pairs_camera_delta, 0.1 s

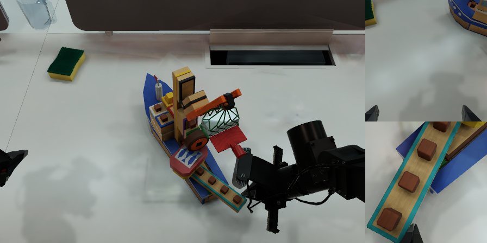R 133 152 696, -57 36 74, 23 -80 56, 0. L -321 44 618, 39 -17 90, 86 42 -29, 73. Camera 719, 0 -57 -82

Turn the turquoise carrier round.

R: position x=-13 y=+17 z=-10 rotation rx=+0.7 ry=+0.0 rz=-1.0 | L: position x=+0 y=+0 z=+0 grip=+1
